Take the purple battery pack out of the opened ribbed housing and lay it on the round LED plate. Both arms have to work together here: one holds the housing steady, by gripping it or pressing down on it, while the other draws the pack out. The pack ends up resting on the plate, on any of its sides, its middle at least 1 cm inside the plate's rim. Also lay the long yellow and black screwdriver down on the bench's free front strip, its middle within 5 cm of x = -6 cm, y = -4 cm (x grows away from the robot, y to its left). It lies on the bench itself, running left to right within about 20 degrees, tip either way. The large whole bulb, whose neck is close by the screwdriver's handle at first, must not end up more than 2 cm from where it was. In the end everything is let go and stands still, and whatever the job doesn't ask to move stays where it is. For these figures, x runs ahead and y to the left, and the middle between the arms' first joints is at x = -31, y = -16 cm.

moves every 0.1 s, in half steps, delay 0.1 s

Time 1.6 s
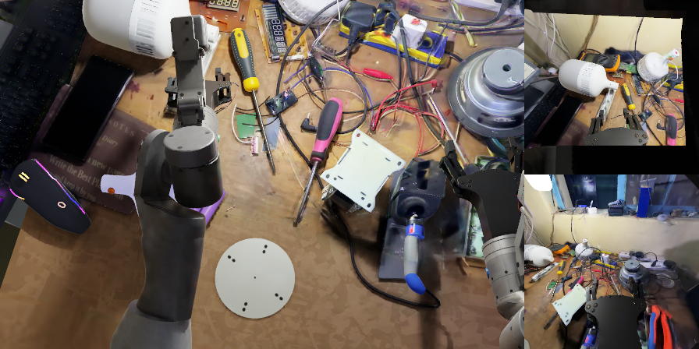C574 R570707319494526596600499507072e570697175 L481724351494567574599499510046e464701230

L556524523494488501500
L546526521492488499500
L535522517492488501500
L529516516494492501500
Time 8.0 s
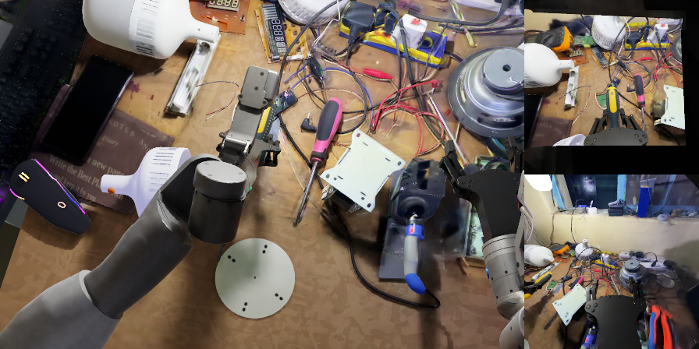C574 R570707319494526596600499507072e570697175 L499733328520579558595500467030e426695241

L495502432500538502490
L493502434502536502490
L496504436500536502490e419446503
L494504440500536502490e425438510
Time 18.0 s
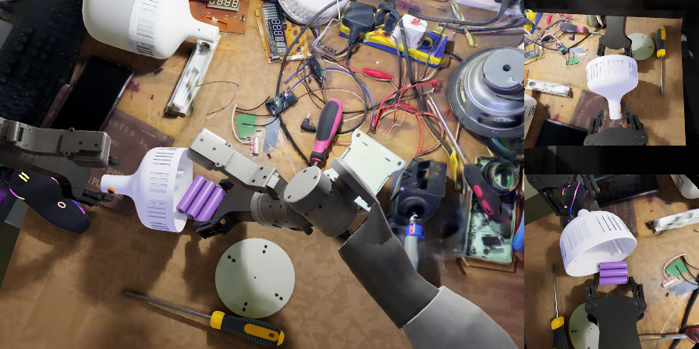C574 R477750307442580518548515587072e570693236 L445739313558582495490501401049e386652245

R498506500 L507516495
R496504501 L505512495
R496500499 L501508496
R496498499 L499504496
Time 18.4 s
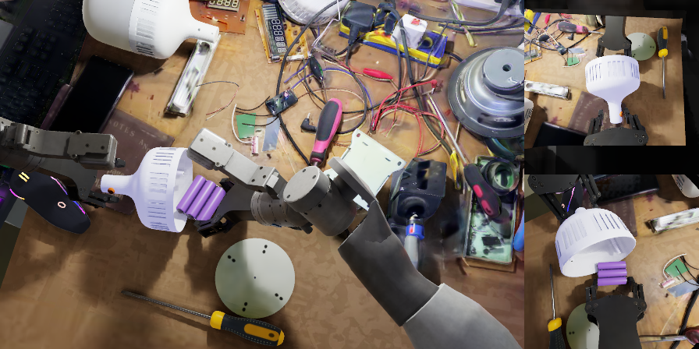C574 R478751307443580518548515587072e570692236 L446740313558582495490501401049e387653246

R496498499 L499504496
R495498497 L500504498
R495498497 L500504498
L500504498
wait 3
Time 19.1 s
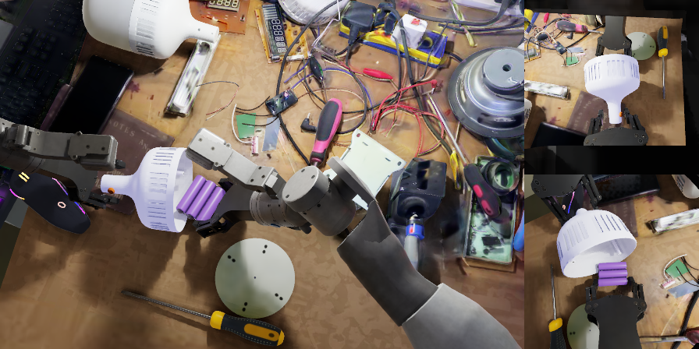C574 R477751307442580518548515587072e570692236 L446741312557582494490500401049e387653246

hold
R500502500502502500464 L500500500500500500460
R500500500502502500464 L500500500500500500460
R500500500500500500472 L500500500500500500463
R500500502500500500472 L500500500500500500473
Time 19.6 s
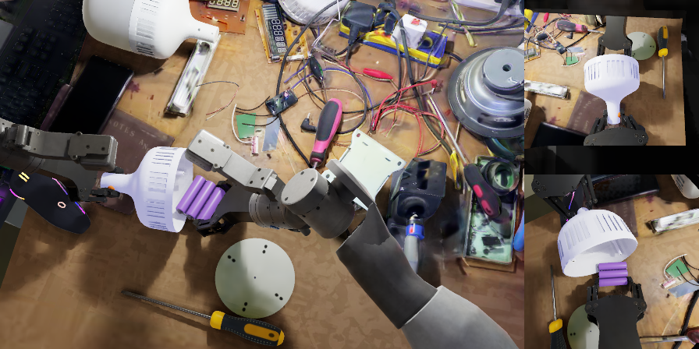C574 R477751307443580518548515586065e569692236 L446741312557582494490500401028e387653246

R500500502500500500472 L500500500500500500473
L500500500500500500473
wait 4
R508498499
R516494497
R530490495
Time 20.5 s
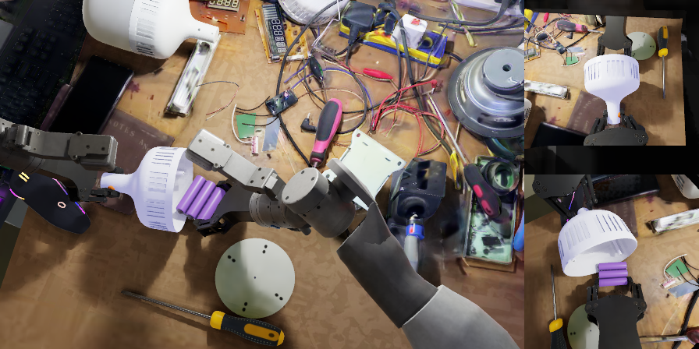C574 R478750306443580518548515587065e571692235 L446741312557582494490500401028e387653246

R536488494
R538484486502504500490
R537480476502508498490
R534478458504516497490
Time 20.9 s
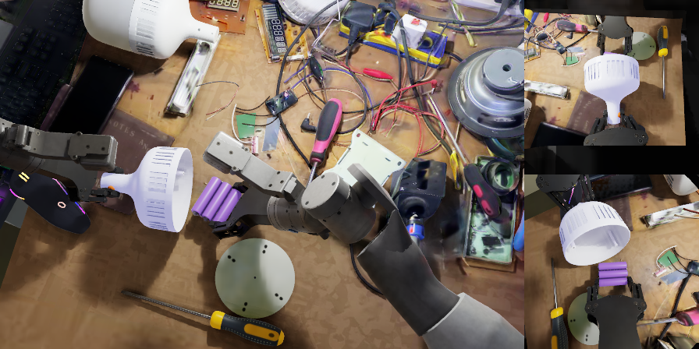C574 R486747304444580521551513585065e576694230 L446741312557582494490500401028e387653246

R530476447506522497490
R528484435506522497490 L500502500499500492490
R528490435506522497490 L500506500498500486490e503500506
R528500435503522495490 L496514501497500480490e508506509
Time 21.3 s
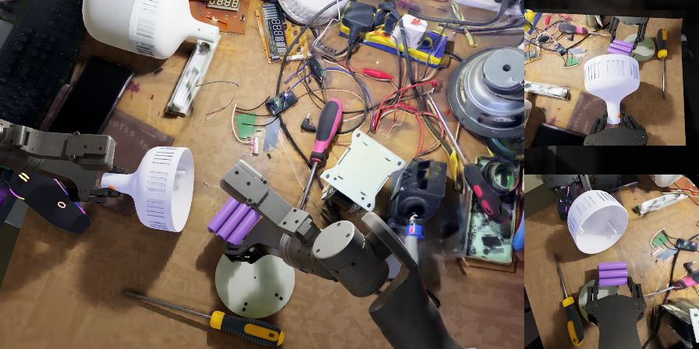C574 R492744294452581534564506576065e578698214 L446742312562578493490500401028e387654246

R523506440503518495490e498508413 L494514503499500480490
R513506455502512500490e502502439 L492512501497498484490
R511512466502510500490 L496512499497498484490
R512516474502510498490 L498510502499500484490
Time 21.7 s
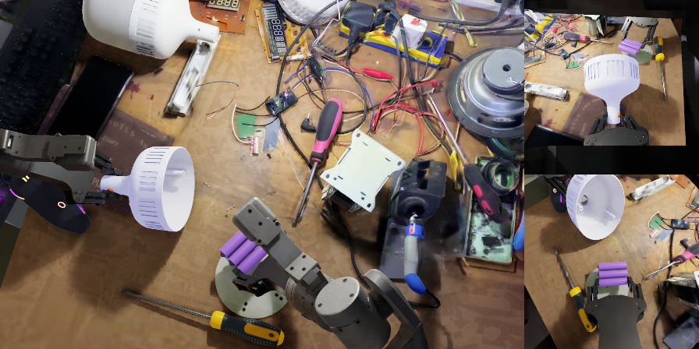C574 R496745286457581540572503570065e577700200 L445744312571570493490500401028e389656248

R510516474502508498490 L498510500498500486490
R505510481502506500490 L498508500498500488490
R502510488 L498506500498500490490
R501510496 L498506502498500488490
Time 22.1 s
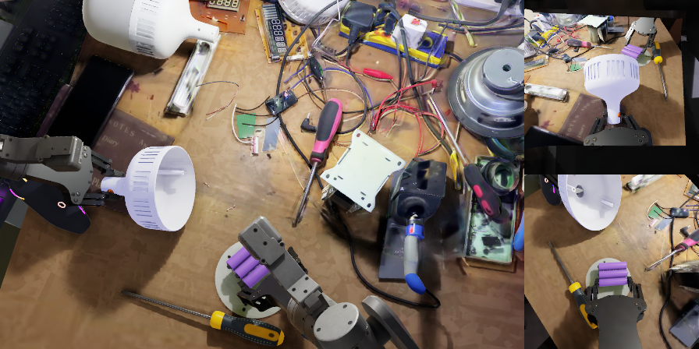C574 R497748281461581543575501566065e576700193 L445746312577563492490500401028e392660249

R502512500 L498506502498500488490
R504516497 L496508503498498488490e517508520
R504516497 L496506503500498488490e517506520
R506510497 L494508499
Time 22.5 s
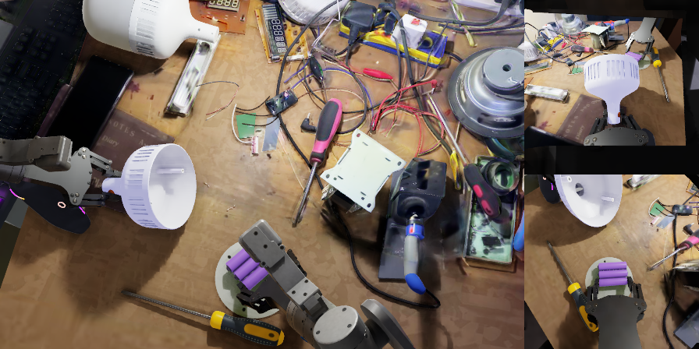C574 R497751281460581544575502566065e576700192 L445747312583554492490499400028e396663252

R504504499
hold
hold
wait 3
R502500500500500500514 L500498502500500500521
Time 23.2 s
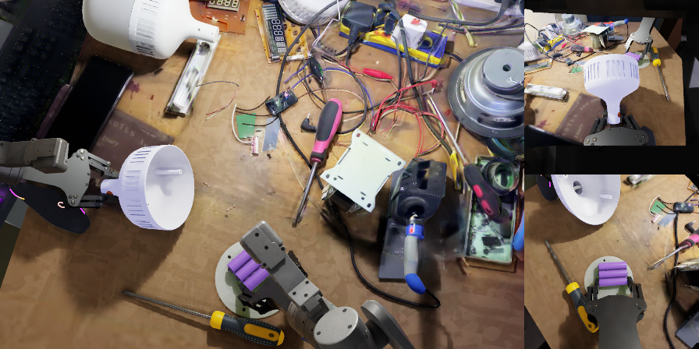C574 R498751281460581544575501566065e576700192 L445748312584554492490500400028e397664253

R502500500500500500508 L500498502500500500521
R500500500500500500507 L500498500500500500518
hold
hold
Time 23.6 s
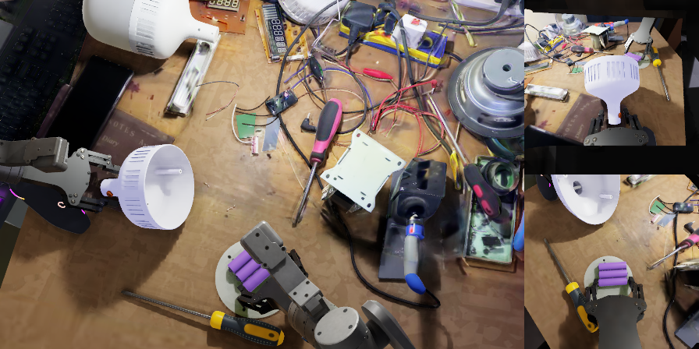C574 R498751281460581544575501566072e576700192 L445747312584554492490500401047e396663253

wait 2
R498458502502500502500 L478466503
R497418507 L461432506
R490400524512500510500 L449414512
R484400539519500517500 L451416508
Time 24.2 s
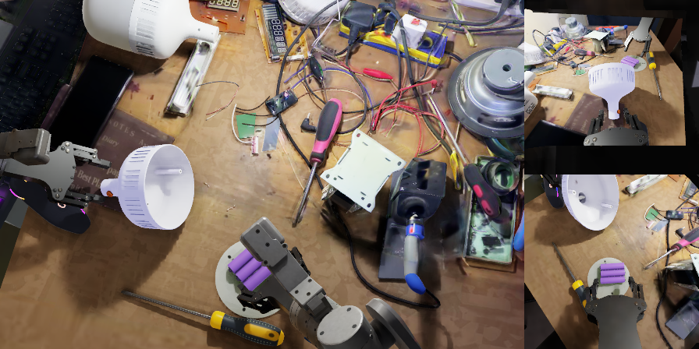C574 R497739283458578546575501566072e576700193 L439736314584553492491500400047e393657252

R494444523510500511500 L466454501
R501482508 L483490497499504506500
hold
L504500501
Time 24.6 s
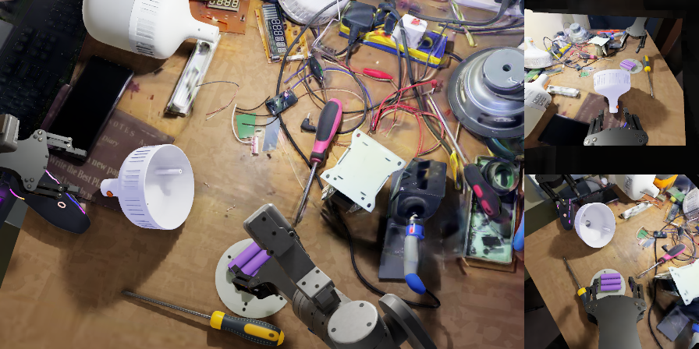C574 R496732286455574550575501566072e577700194 L435730314583555492490500400047e390647254

hold
hold
hold
hold
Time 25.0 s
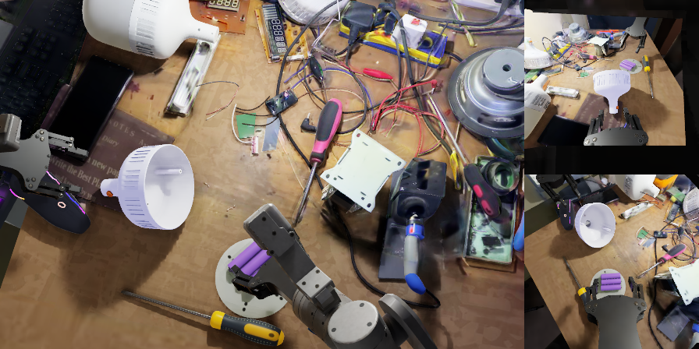C574 R496731286455574550575502566072e577700194 L435730314583555491490499401047e391647255

hold
hold
hold
hold
hold
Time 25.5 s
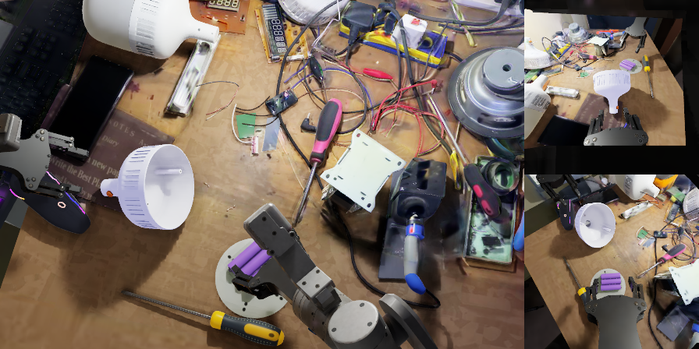C574 R496731286455574550575502566072e577700194 L435730314583555491490499401047e391647255

hold
hold
hold
hold
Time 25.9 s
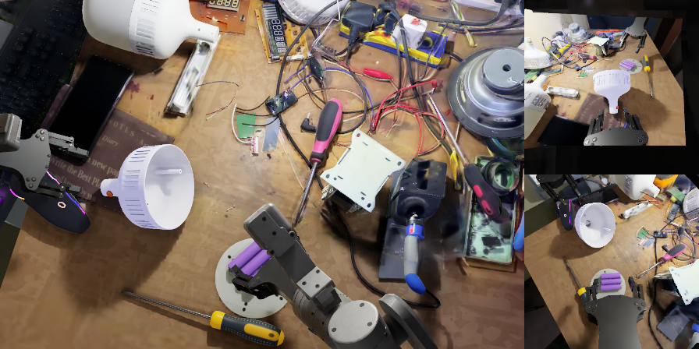C574 R496731286455574550575502566072e577700194 L435730314583555491490499401047e391647255

hold
hold
hold
hold
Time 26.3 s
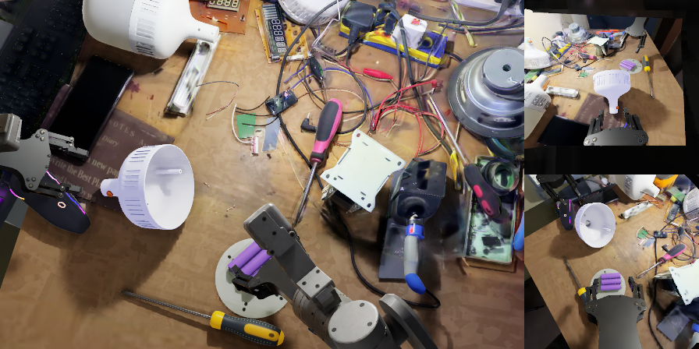C574 R496731286455574550575502566072e577700194 L435730314583555491490499401047e391647255

done
